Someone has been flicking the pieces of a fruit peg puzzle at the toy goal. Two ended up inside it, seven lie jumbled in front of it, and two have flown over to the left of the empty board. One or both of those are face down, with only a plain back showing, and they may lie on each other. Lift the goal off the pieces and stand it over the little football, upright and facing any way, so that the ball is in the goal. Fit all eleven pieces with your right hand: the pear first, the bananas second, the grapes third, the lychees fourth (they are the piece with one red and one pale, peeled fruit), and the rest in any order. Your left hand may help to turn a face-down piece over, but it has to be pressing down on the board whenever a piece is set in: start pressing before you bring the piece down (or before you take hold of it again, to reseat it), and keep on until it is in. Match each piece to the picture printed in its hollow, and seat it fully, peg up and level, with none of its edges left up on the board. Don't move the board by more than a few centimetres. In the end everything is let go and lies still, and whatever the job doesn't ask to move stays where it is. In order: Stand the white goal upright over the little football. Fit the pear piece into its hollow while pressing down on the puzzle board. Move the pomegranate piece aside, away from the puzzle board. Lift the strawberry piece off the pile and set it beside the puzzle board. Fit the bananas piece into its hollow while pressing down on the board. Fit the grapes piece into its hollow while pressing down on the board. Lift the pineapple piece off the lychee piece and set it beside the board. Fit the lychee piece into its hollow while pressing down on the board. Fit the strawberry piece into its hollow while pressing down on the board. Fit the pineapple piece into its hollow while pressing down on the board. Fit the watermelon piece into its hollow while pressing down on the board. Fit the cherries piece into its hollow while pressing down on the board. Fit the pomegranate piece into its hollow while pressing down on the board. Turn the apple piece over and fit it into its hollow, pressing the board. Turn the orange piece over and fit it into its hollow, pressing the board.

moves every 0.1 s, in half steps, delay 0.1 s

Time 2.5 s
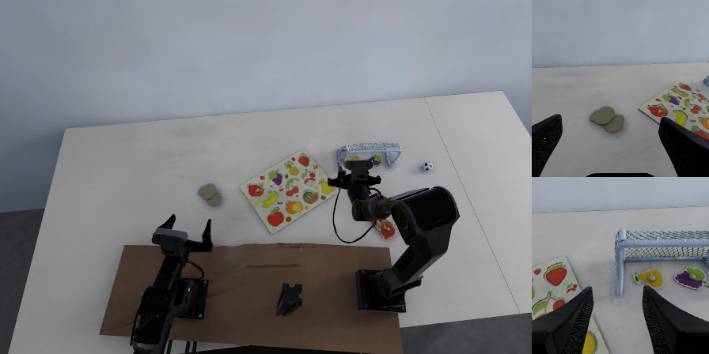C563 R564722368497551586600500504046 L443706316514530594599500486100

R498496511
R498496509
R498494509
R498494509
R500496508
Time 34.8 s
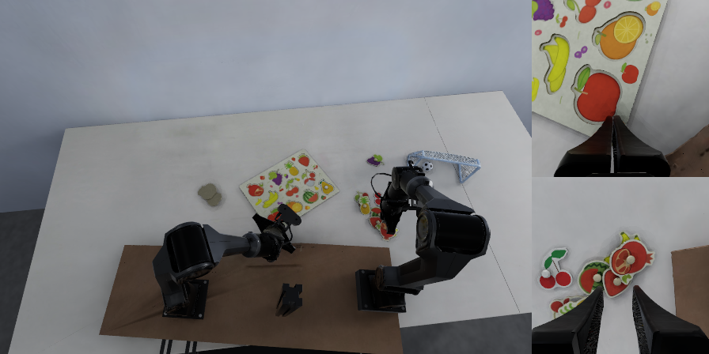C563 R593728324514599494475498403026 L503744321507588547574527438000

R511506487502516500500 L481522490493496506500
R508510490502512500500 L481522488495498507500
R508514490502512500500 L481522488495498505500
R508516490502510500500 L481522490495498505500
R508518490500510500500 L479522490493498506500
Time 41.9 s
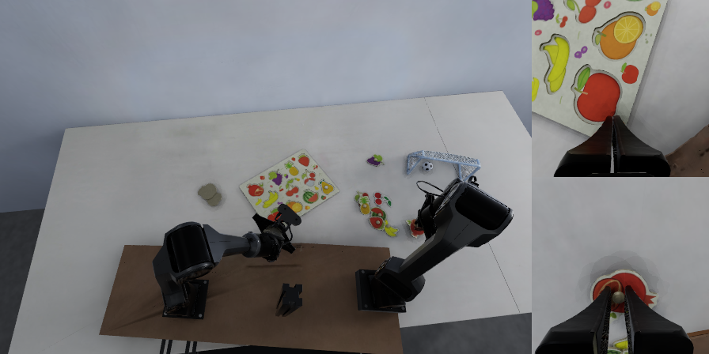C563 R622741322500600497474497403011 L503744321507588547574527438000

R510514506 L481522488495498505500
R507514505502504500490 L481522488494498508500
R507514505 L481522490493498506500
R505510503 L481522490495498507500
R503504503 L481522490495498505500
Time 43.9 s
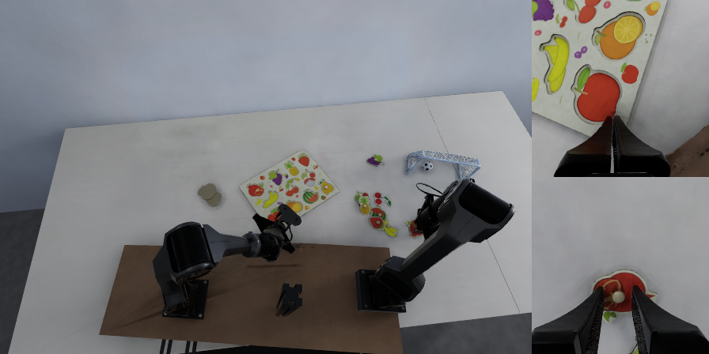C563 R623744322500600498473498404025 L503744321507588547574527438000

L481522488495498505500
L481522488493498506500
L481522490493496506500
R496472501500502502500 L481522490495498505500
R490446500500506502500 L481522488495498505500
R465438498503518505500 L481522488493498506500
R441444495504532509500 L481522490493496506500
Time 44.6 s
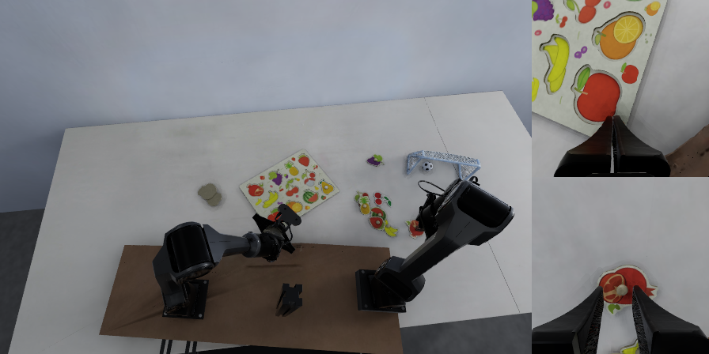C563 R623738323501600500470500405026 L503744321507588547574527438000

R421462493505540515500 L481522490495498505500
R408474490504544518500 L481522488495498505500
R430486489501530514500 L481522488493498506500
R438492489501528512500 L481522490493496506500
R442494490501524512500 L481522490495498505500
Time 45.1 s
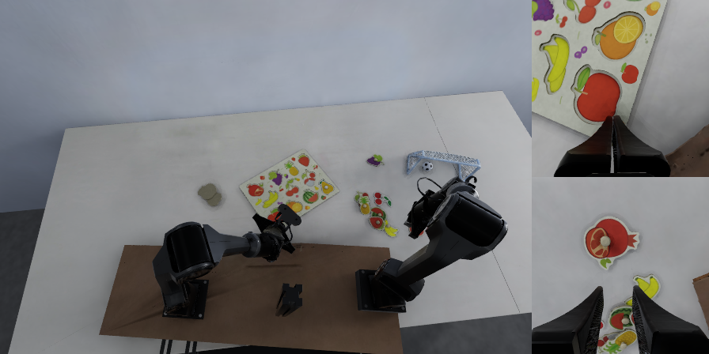C563 R610732324494600506446502416026 L503744321507588547574527438000

R442496488501524512500 L481522488495498505500
R451496491500520510500 L481522488493498506500
R463506490500514508500 L481522490493496506500
R472514492499510506500 L481522490495498505500
R478518493499506504500 L481522488495498505500
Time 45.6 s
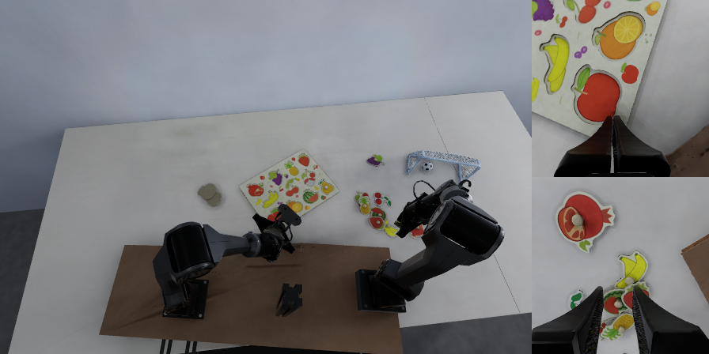C563 R603732323489599507436499423026 L503744321507588547574527438000

R482518494498506502500 L481522488493498506500
R482520494 L481522490493496506500
R482522492497504505500 L481522490495498505500
R481524490497504505500 L481522488495498505500
R483518489497504505500 L481522488493498506500
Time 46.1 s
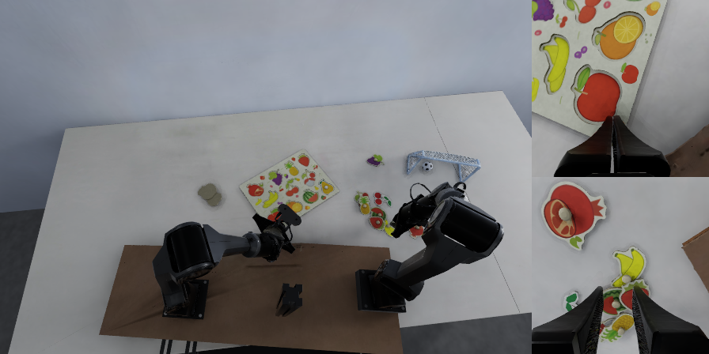C563 R601735324489599509433500426026 L503744321507588547574527438000

R488512490 L481522490493496506500
R490508490 L481522490495498505500
R490508490 L481522488495498505500
R490508490 L481522488493498506500
R490508490 L481522490493496506500
R492506492 L481522490495498505500
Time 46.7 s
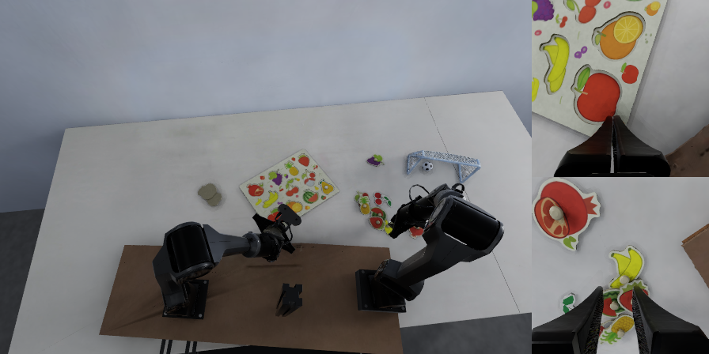C563 R600736323489599509433499426026 L503744321507588547574527438000

R495504495 L481522488495498505500
R497502497 L481522488493498506500
L481522490493496506500
L481522490495498505500
L481522488495498505500
L481522488493498506500
R494498501503486493500 L481522490493496506500
R486498503503474485500 L481522490495498505500
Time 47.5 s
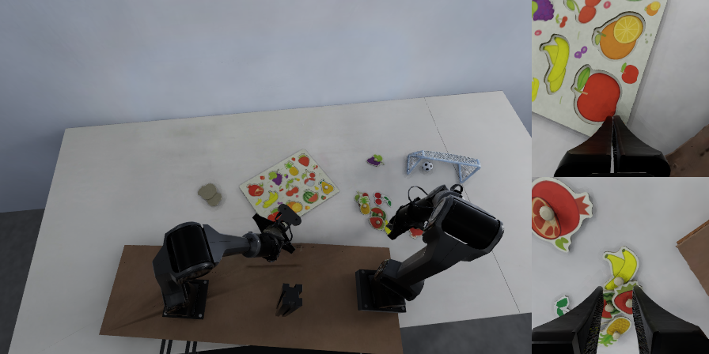C563 R599737322488599508433498425026 L503744321507588547574527438000

R480496504504464481500 L481522488495498505500
R483494508505460478500 L481522488493498506500
R485492507505458478500 L481522490493496506500
R485492507507458478500 L481522490495498505500
R485492507508460480500 L481522488495498505500
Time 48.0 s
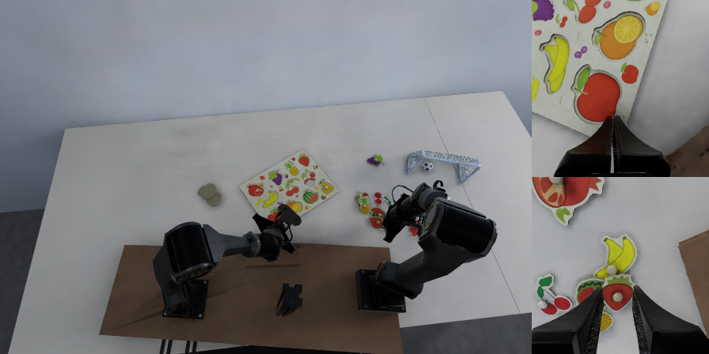C563 R594737323498600507457506410026 L503744321507588547574527438000

R486492509508466482500 L481522488493498506500
R490492508509472486500 L481522490493496506500
R492492510510474488500 L481522490495498505500
R490492508510474488500 L481522488495498505500
R488492509510472488500 L481522488495498505500
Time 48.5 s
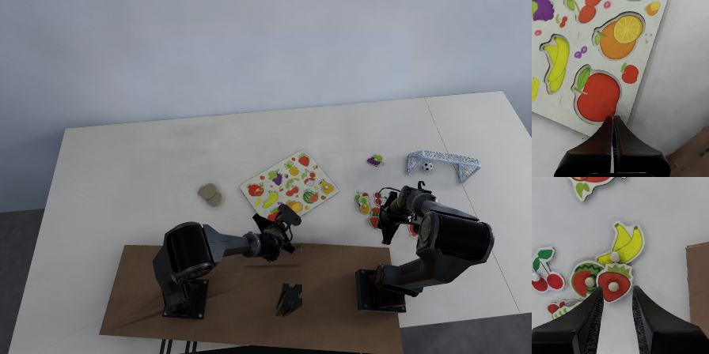C563 R590736324505599512477513403026 L503744321507588547574527438000

R494492510508480490500 L481522490493496506500
R500492508505488493500 L481522490493496506500
R504492507503494495500 L481522490495498507500
R503492505 L481522488495498505500
R503492505 L481522490495498505500
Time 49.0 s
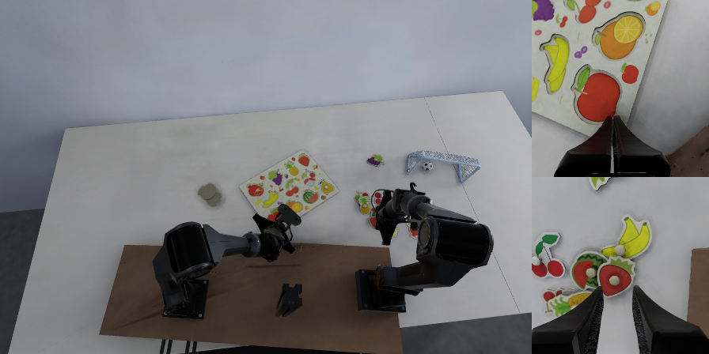C563 R589736324507599514486515402026 L503744321507588547574527438000

R503492505 L479522490493498506500
R503494505 L481522490493496506500
R503496503 L481522488495498507500
R502498502 L481522488495498505500
R500498502 L481522490493498506500
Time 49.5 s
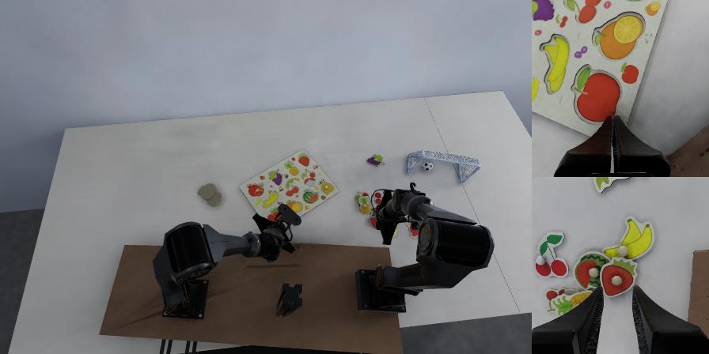C563 R589735324508599515487516402026 L503744321507588547574527438000

L479522490493498506500
L481522490495498507500
L481522488495498505500
L481522488493498506500
L479522490493498506500
R501508504502486498500 L481522490495498505500
R503518505499472494500 L481522488495498505500
R503526505498462492500 L481522488493498506500
R502532502496460493500 L481522490493496506500
R502528498497466495500 L481522490495498505500
R501526494495480497500 L481522488495498505500
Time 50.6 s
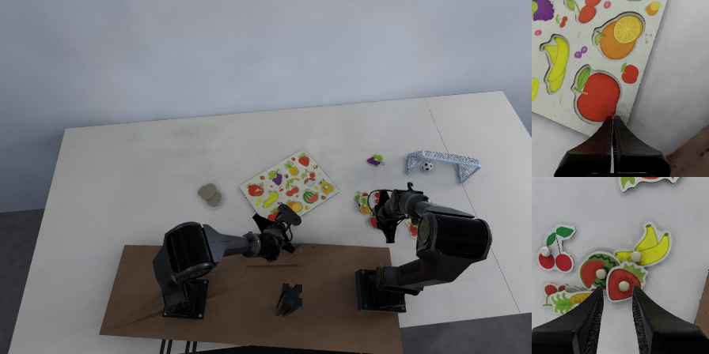C563 R590738327509598518508517402026 L503744321507588547574527438000

R498526492496490499500 L481522488493498506500
R498528492496496501500 L481522490493496506500
R500528492 L481522490495498505500
R500524490 L481522488495498505500
R498518490 L481522488493498506500
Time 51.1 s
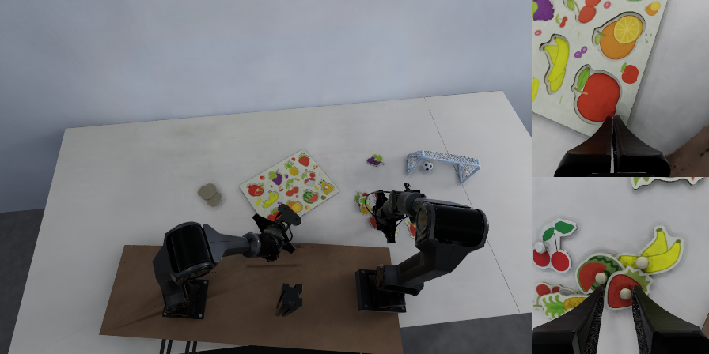C563 R590742328508598518512517402026 L503744321507588547574527438000

R497514488 L481522490493496506500
R497512488 L481522490495498505500
R499510488 L481522488495498505500
R499510486 L481522488493498506500
R498508490 L481522490493496506500
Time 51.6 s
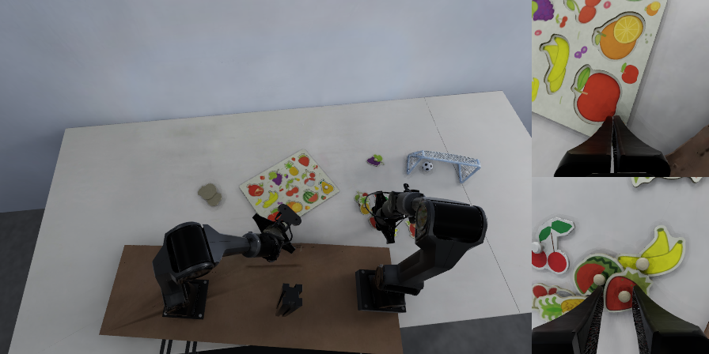C563 R590743327508598517513516402026 L503744321507588547574527438000

R499506494 L481522490495498505500
L481522488495498505500
L481522488493498506500
L481522490493496506500
L481522490495498505500
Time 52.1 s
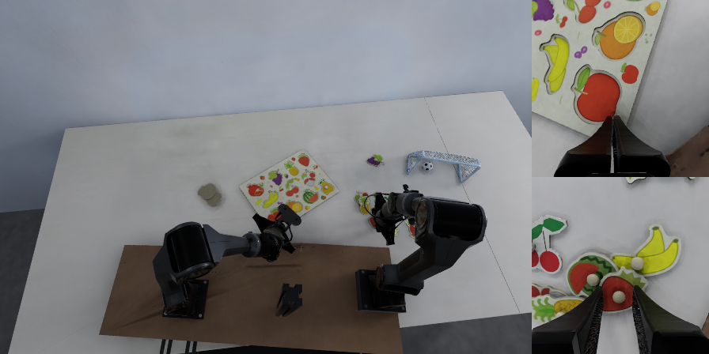C563 R590743326508598517513516402026 L503744321507588547574527438000

L481522488495498505500
L481522488493498506500
R500500500500500498474 L481522490493496506500
R500500500500500498474 L481522490495498505500
R500500500500500500489 L481522488495498505500
R500500500500498500490 L481522488493498506500
R500500500500498500490 L481522490493496506500
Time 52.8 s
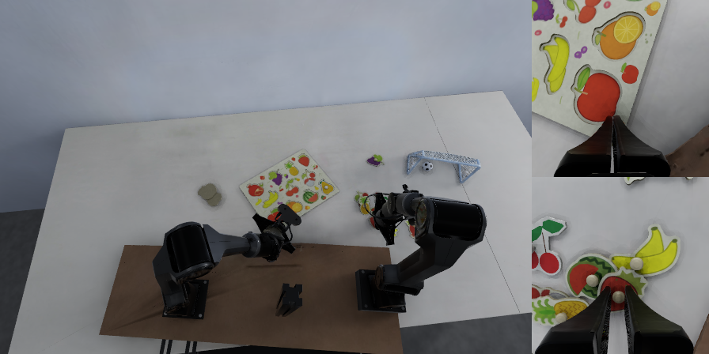C563 R590743326508598517513515402011 L503744321507588547574527438000

R500500500500500500490 L481522490495498505500
R498472502500498500490 L481522488495498505500
R497444505500496500490 L481522488494498508500
R492434520496482499490 L481522490493496506500
R486436536491468498490 L481522490495498505500
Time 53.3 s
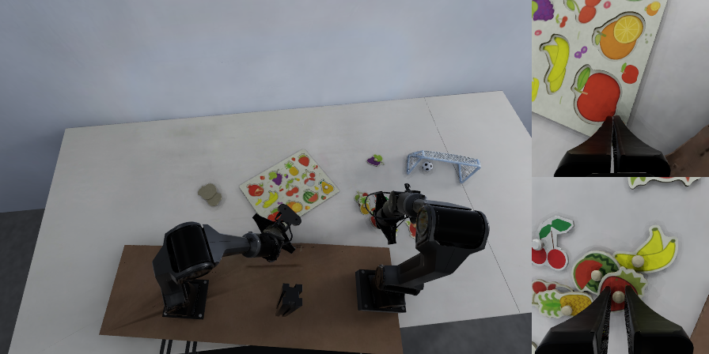C563 R590738327508598516515515402011 L503744321507588547574527438000

R480450550489458498490 L481522490495498505500
R479462554489454498490 L481522488493498506500
R477476554487454499490 L481522488493496506500
R477484552487452499490 L481522490495498507500
R477490552487452499490 L481522488495498505500
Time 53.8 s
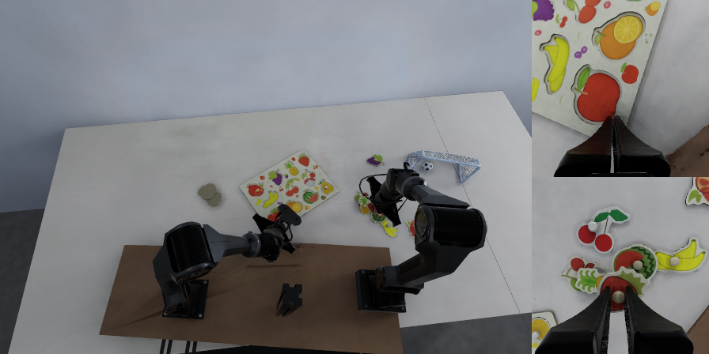C563 R586732338505599511545508411011 L503744321507588547574527438000

R477492554489452498490 L479522490495498505500
R475494555489452498490 L479522490493496506500
R476494557489452498490 L481522490493496506500
R474494557492452500490 L481522490495498505500
R474494559492452500490 L481522488495498505500
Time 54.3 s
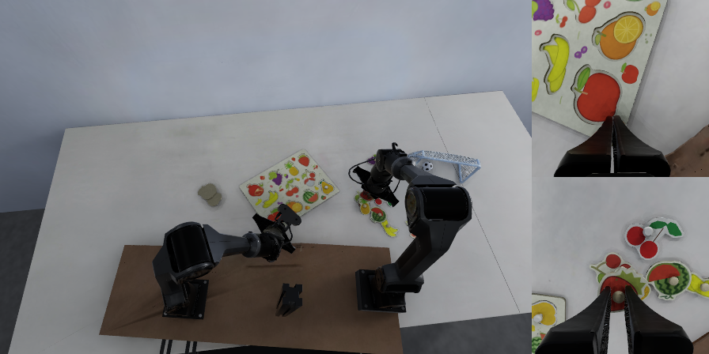C563 R581732349503600505572501430011 L503744321507588547574527438000

R474496559494452499490 L481522488493498506500
R474496559494452499490 L481522490493498506500
R475496561494452501490 L481522490495498507500
R473498561494450501490 L481522488495498505500
R473502561496450501490 L481522488493498506500
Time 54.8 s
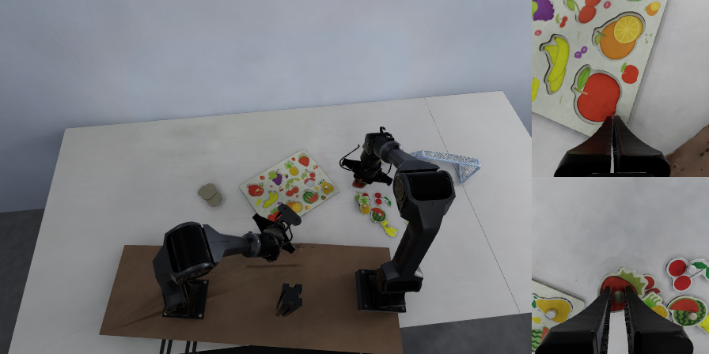C563 R576733362502600502591499458011 L503744321507588547574527438000

R473504561496452501490 L479522490493496506500
R474510559496454501490 L481522490495498505500
R477514552498460502490 L481522488495498505500
R479514544498466502490 L481522488495498505500
R488506527500480502490 L481522490493496506500
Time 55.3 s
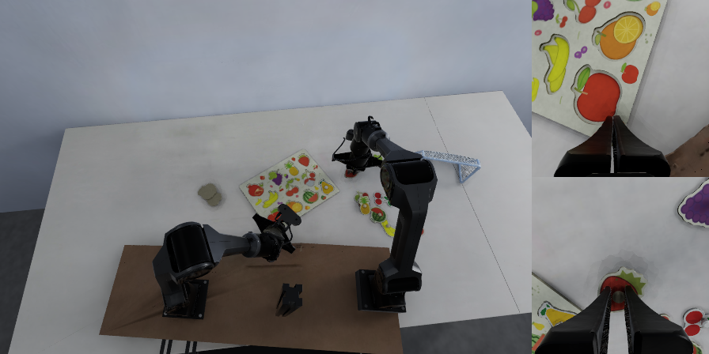C563 R572738373501600500599499488011 L503744321507588547574527438000

R491506516500488500490 L481522490493496506500
R494510512500494500490 L481522490495498507500
R494512512 L481522488495498505500
R495510513502496502490 L481522490495498505500
R495508515 L479522490494498508500
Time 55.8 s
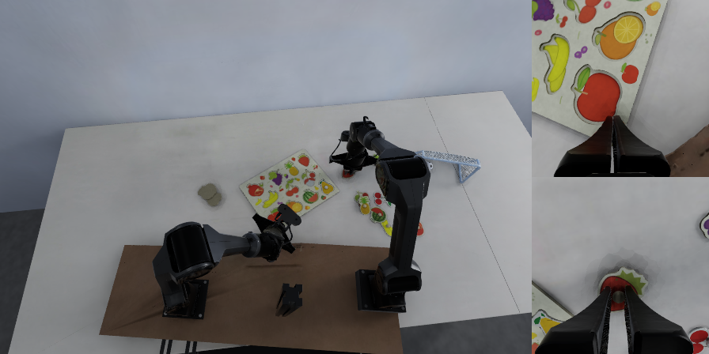C563 R571742373501600497600499493011 L503744321507588547574527438000

R496506517504496501490 L481522490493496506500
R496506519506496501490 L481522490495498507500
R496504517506496501490 L481522488495498505500
R496498517506496501490 L481522490493498506500
R495498515 L479522490493498506500
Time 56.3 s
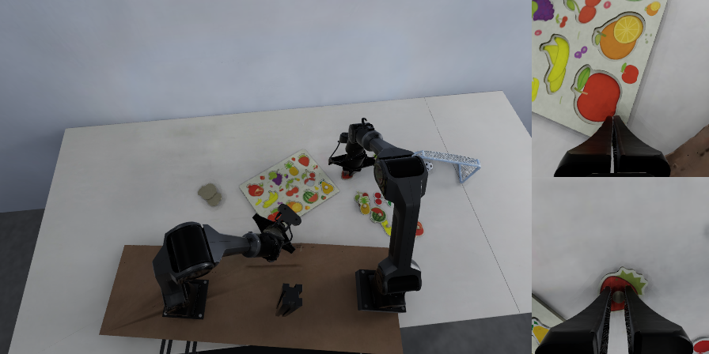C563 R571744374501600498600499494011 L503744321507588547574527438000

R497498513 L481522490495498507500
R497498513 L481522488495498505500
R496498511 L481522488493498506500
R498498509 L479522490493496506500
R497498507 L481522490495498505500
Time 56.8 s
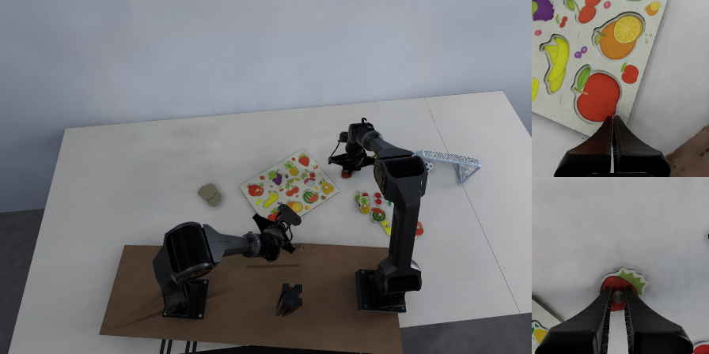C563 R570744375501600499600499495011 L503744321507588547574527438000

R499498504 L481522488495498505500
L481522488493498506500
L481522490493496506500
L481522490495498505500
L481522488495498505500
L481522488494498508500
R500498500500500502516 L481522490493496506500
R500498500500502502516 L481522490495498505500
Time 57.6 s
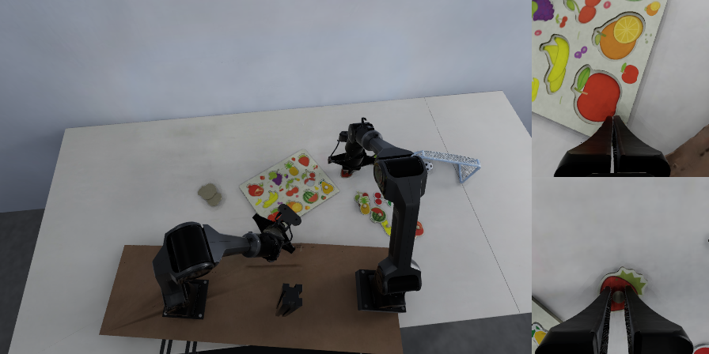C563 R570744376501600499600499496019 L503744321507588547574527438000

R500498500500500500512 L481522490495496505500
L481522488493498506500
L479522490493496506500
L481522490495498507500
L481522488495498505500
R503474493498508500500 L483504489495498505500
R507448486498512498500 L486488493497498505500
R514444472498528498500 L488472494
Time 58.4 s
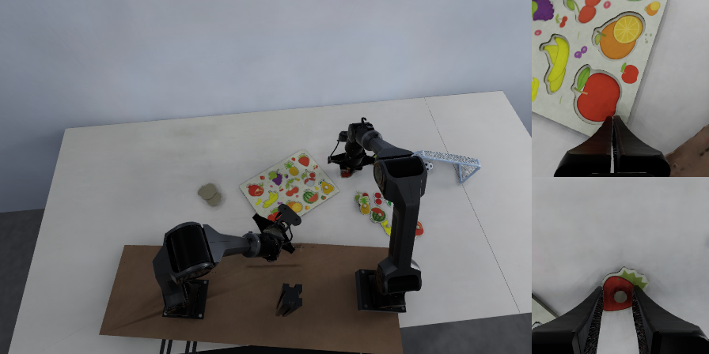C563 R570741375500600499600500492026 L503744320506589545573527437000

R524450460497540497500 L493458497500498502500
R531470448497550495500 L499444504499498496500
R538484440494552493500 L506436507495498489500
R538488440494552493500 L506444507488496484500
R537488445496552493500 L501456506483494481500
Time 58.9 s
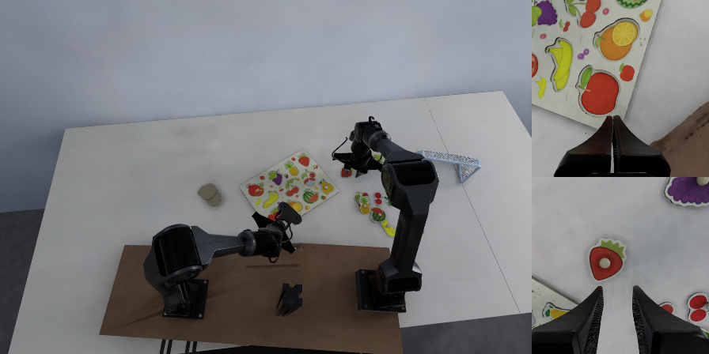C563 R574736367502600497593497464026 L504737319509590542574522436000

R537488447499552494500 L501466506481494480500
R535490447501552494500 L503472503482494475500
R536492449501552494500 L509474502483496471500
R534494449500552492500 L509478502485496471500
R534494449500552492500 L504484501489498470500
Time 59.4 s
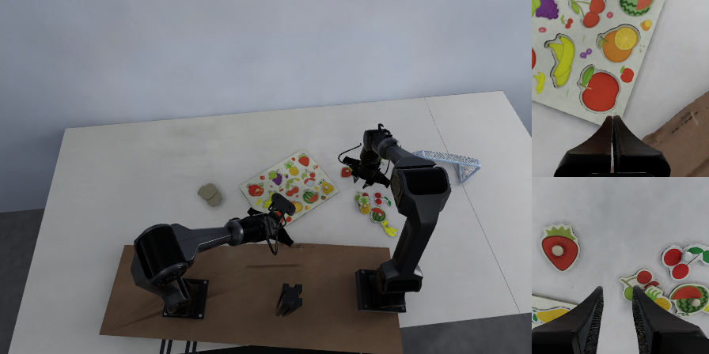C563 R579734357505600495574493433026 L503734319520593530578503437000

R534492449502550491500 L504486501491496469500
R534492451503550493500 L507484503494496466500
R534494451503552493500 L507482505498494466500
R534494449503552493500 L506482507507494466500
R534496449502552491500 L506480507511494469500
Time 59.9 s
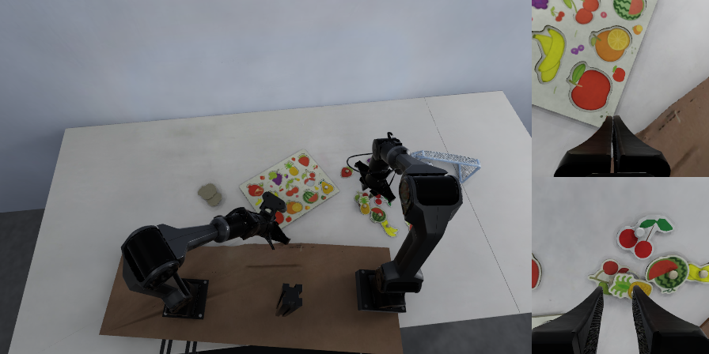C563 R584732347507600494546491411026 L503735318538589525578483440000

R532494450504550491500 L504480509521494475500
R532494450505550493500 L503478512526494480500
R532496450505550493500 L501480514530494489500
R532496450505552493500 L504480509532498495500
R530498450505552493500 L504480509532498505500
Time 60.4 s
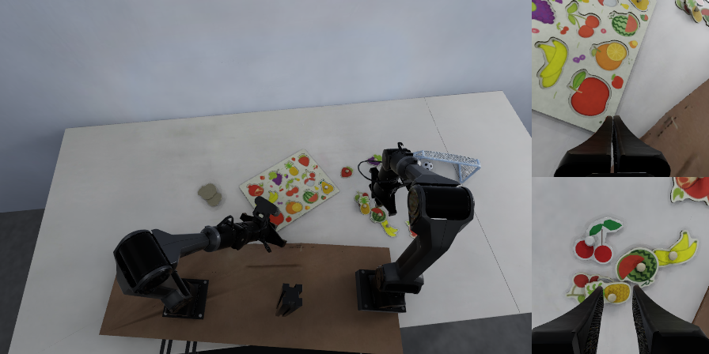C563 R590731338510599494508494401026 L504734319547579539577485438000

R530498450505552493500 L500480508532496513500
R530500450505550493500 L495486507527492521500
R528500451505550493500 L491492506522492524500
R528502453506548492500 L495506507512488518500
R525504455507546494500 L499516506505486511500
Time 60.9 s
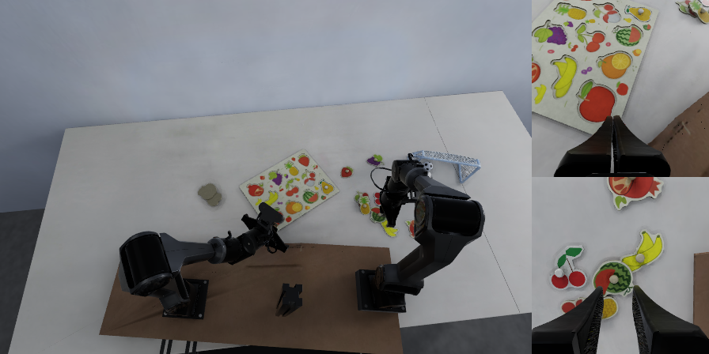C563 R594731329512599495473498404026 L503734320534578553580505441000

R521504465505534495500 L503514505501488504500
R515512474501524496500 L505510503498490498500
R512516481500514498500 L507508503497490495500
R509518484500510498500 L509506502496490493500
R508520482500510498500 L509504504498492492500
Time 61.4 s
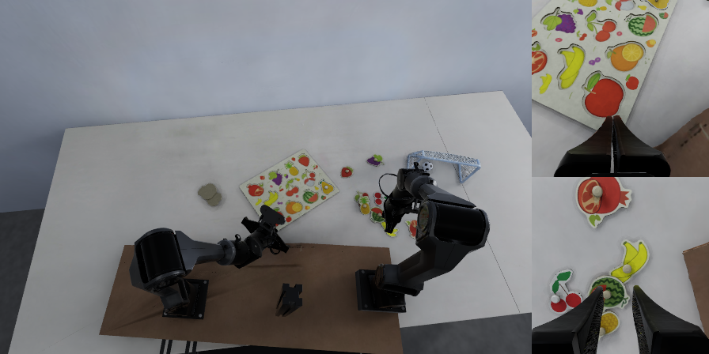C563 R596732327513599496460502408026 L502739320529580553584505446000

R508522480498510498500 L511504504498494492500
R507524478498510498500 L511504504498494492500
R508522480496508499500 L509502504499496494500
R506516482496504499500 L507498503
R505510485 L507494503
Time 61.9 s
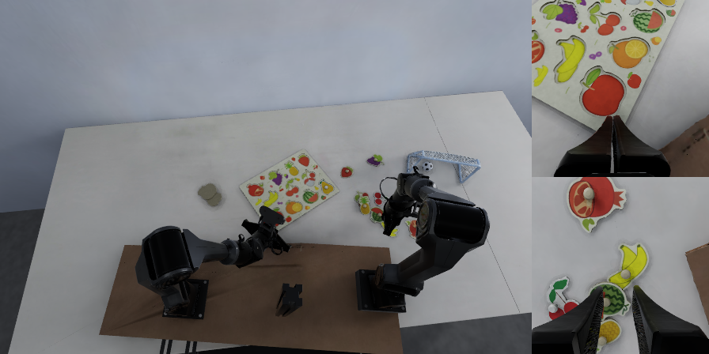C563 R597735326514599497455504411026 L502741320529580553586502450000

R502508483 L507492503
R502508483 L507492503
R502508483 L507492503
R503506487 L507494503
R502504491 L505494503
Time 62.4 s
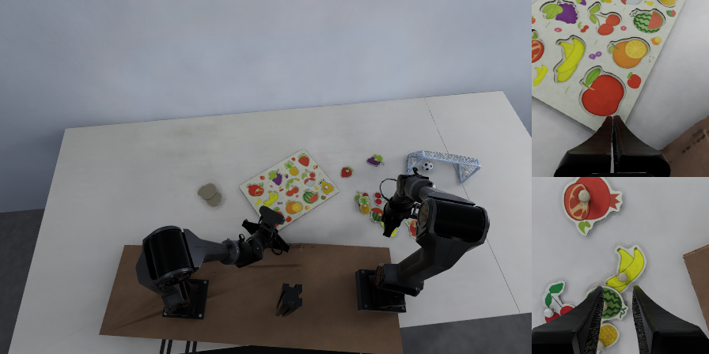C563 R597736324514599496455502411026 L502741320529580553586502450000

R501502496 L505494503
L502496502
L502496500
hold
hold
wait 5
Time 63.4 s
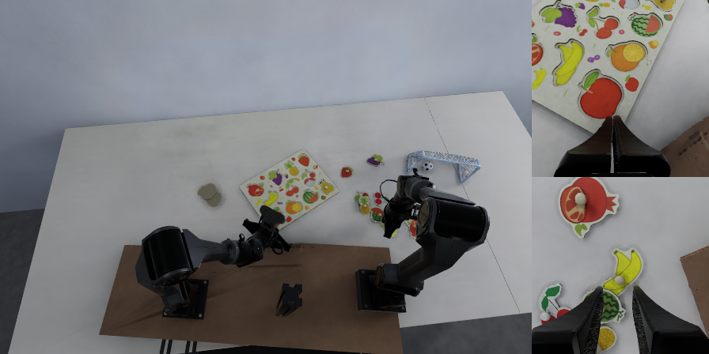C563 R597736324514599495455502411026 L503740320530579553586501449000

R504516499 L498510500
R507528496498502500500 L498518502500500498500
R509534496 L497524503
R508522498 L494524501
R504514499 L492524500
R502510500 L491522498
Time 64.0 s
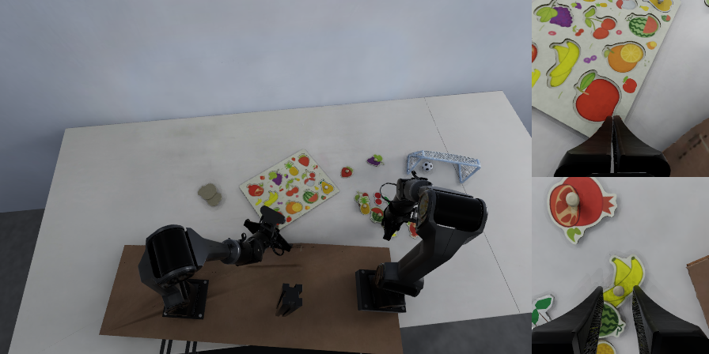C563 R599741323514599494454501411026 L504742320532578553586499449000

R500510500 L488524494
R500510502 L486526493495500505500
R500508502 L486522493495500505500
R500508502 L487522489495500505500
R500508500 L486526485493500506500
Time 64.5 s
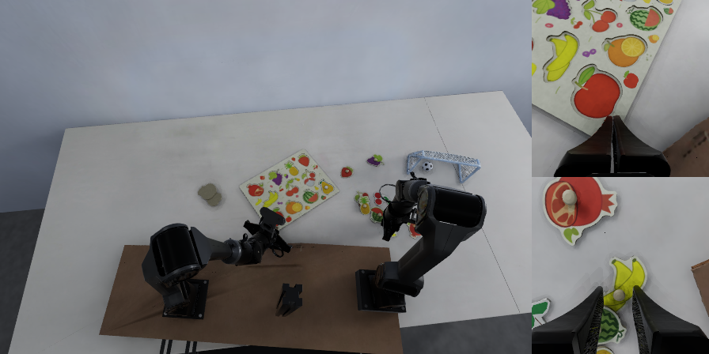C563 R599743323514599494454501411026 L504744320532579552586499449000

R498508500 L486526485491500506500
R498506500 L489522488493502506500
L489520488493502506500
L491520486493502506500
L491520486493502506500
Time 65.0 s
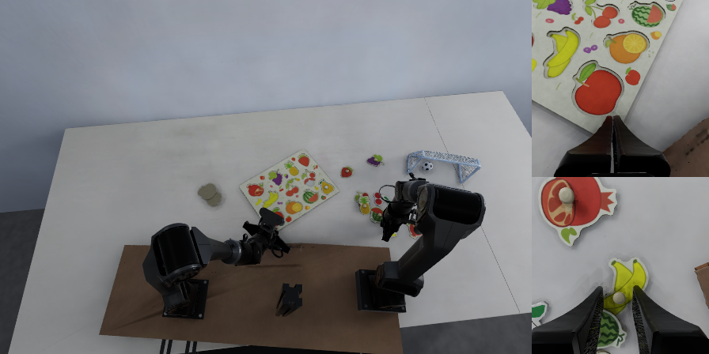C563 R599744323514599494454501411026 L503744320532580552586499449000

L491520488493502506500
L491518488495502505500
L492516490495500505500
L492516490495500505500
L492514492497502505500
L492514492
L492514492
L490514492
L490514494
L490514494
L492514492
L492514492
L492514492
L492514492
R502500500500500502474 L492514492
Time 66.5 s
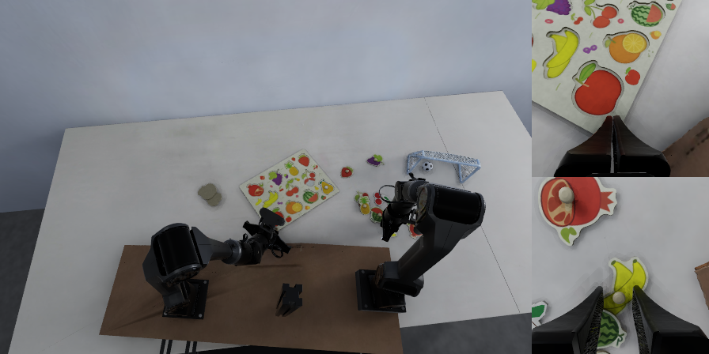C563 R599744323514599494454501411026 L503744320531580552586499449000

R500500500500500502474 L492514492
R500500500500500500489 L490514492
R500500500500502500490 L490514492
R500500500500502500490 L490514492
R500500500500500500490 L492514494
R494490475 L492508494
R486482448 L492502494499502504500
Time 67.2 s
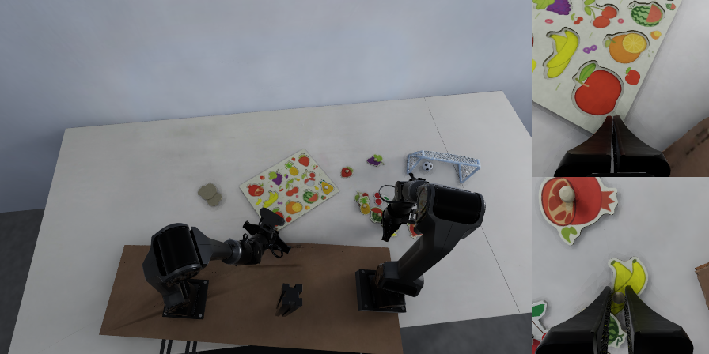C563 R599744323514599494454501411011 L503744320531580552586500449000

R486456456500498500490 L494496493499506506500
R488434476502496498490 L494490493501506506500
R476434501500480498490 L495486495
R461444509496466501490 L500480498502504502500
R451458517496456501490 L502474500
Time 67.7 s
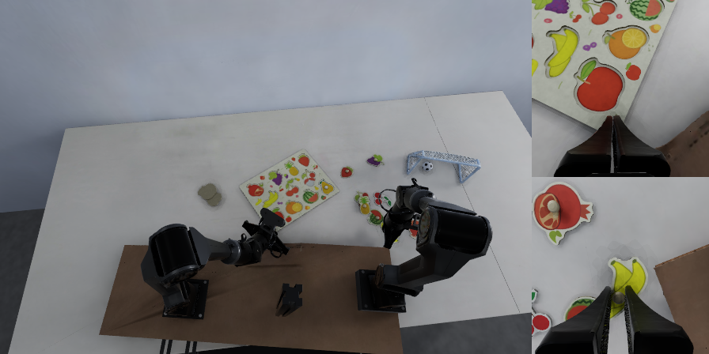C563 R594735316515599494462500408011 L502744319529581550584504445000

R447468520496452501490 L505470503506504499500
R447476520496452501490 L506464507508504498500
R445478521496452501490 L508460510511504495500
R444480523496452501490 L511456512511502495500
R444482523498452500490 L511456512511502495500
